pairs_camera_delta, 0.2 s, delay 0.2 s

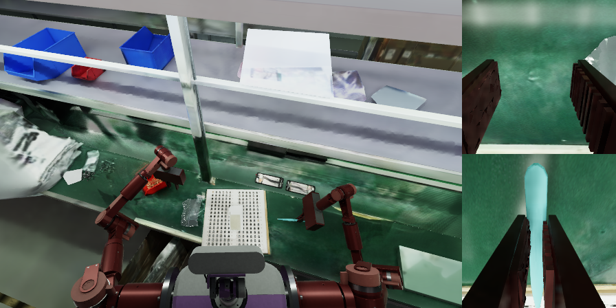R 354 338 1193, -30 57 77, -7 79 -61, 6. L -315 177 1268, 1 64 77, 96 21 -19, 38. Camera 1217, -2 -62 -79

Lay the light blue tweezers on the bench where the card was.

R: position x=+49 y=+22 z=+20 rotation rx=-0.2 ry=-0.3 rz=+0.0 grip=-6 | L: position x=-59 y=-40 z=+31 rotation rx=+1.5 ry=+18.6 rz=+22.6 grip=-1
